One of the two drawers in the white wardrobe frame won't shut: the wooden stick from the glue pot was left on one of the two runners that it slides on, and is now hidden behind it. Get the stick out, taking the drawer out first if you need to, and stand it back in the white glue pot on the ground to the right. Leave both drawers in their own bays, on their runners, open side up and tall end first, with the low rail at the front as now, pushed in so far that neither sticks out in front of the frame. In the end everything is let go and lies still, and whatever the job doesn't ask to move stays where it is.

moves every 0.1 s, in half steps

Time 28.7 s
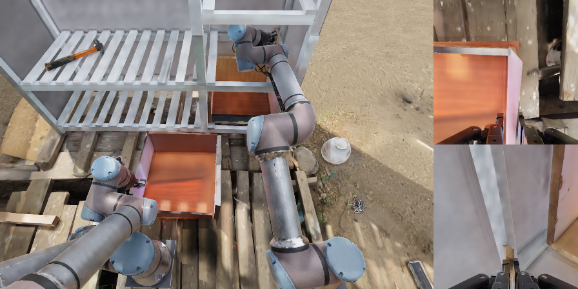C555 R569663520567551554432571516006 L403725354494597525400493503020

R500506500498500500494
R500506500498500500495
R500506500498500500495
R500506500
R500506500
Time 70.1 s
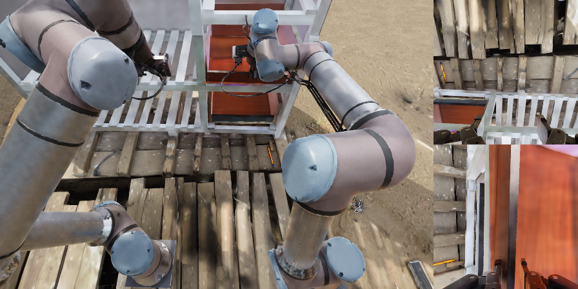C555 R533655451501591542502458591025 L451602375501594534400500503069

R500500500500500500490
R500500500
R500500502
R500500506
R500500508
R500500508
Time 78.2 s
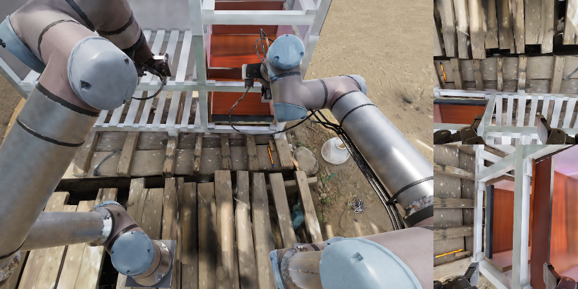C555 R538639414502581559502441581080 L451602375501594534400500503069

hold
hold
hold
hold
hold
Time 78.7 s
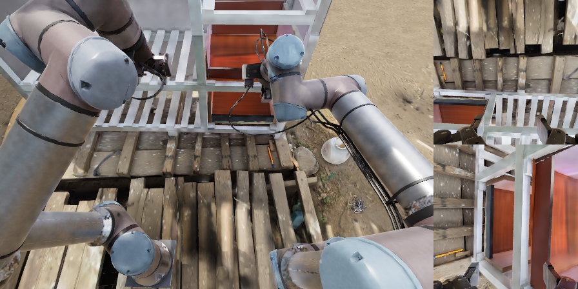C555 R538639414502581559502441581080 L451602375501594534400500503069

done
